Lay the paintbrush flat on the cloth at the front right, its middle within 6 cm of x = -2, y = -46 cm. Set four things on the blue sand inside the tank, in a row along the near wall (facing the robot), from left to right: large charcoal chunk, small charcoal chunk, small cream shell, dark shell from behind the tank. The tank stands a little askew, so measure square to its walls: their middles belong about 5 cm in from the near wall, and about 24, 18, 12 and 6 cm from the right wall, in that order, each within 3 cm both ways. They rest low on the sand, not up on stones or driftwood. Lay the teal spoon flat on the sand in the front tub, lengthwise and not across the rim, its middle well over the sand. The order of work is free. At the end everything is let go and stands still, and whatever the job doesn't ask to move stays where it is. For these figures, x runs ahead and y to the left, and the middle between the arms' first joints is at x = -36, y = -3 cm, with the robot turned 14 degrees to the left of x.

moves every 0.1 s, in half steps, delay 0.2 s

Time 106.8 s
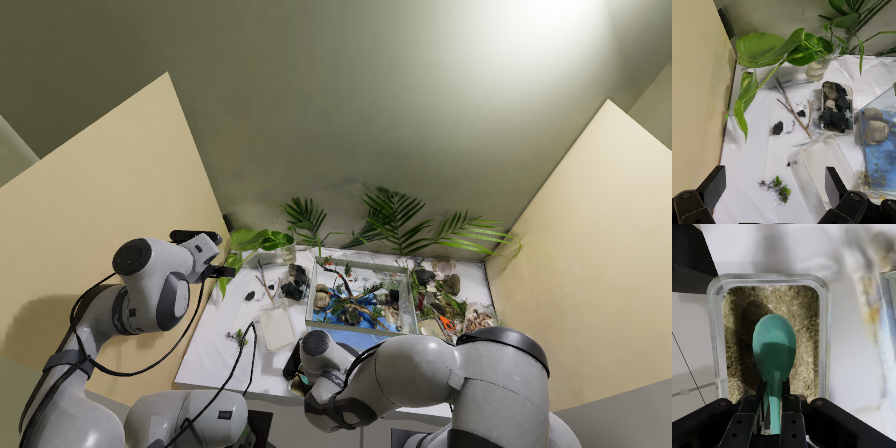C547 R495764304502600497539502592016e560612265 L415684361505588547600497494088e420637211

R471492512
R471492512
R475492511
R485496508
R494498502
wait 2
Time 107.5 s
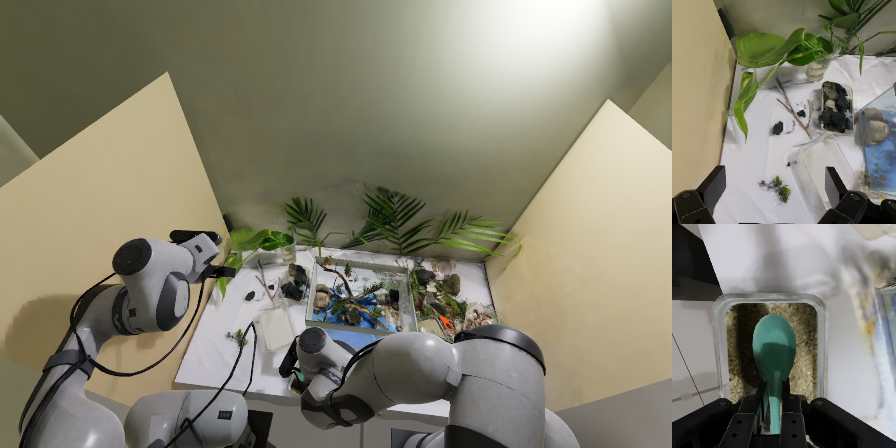C547 R491763306500600497539502592016e559612266 L415684361505588547600497494088e420637211

hold
hold
R502498499500498500516
R503498500500498500516
R503498500500498500516
R503498500500498500515
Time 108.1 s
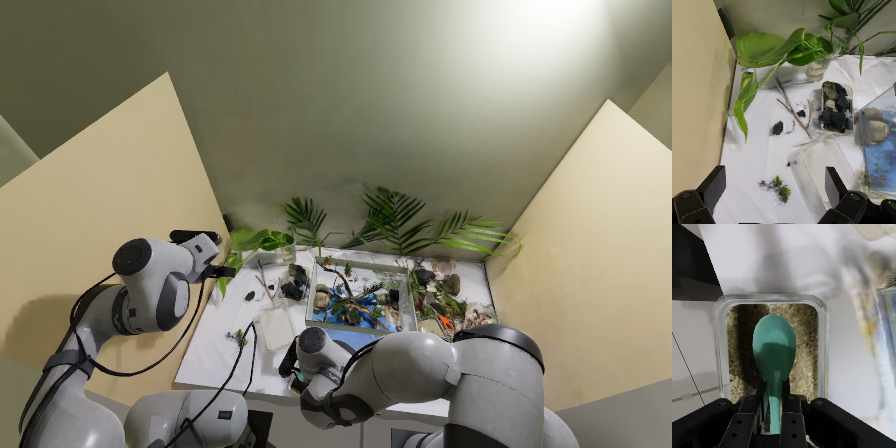C547 R491763306500600497539502592016e559613266 L415684361505588547600497494088e420637211

R501474502500498500506
R501452502
R509412508499504498500
R518376511500508500500
R531348523501518502500
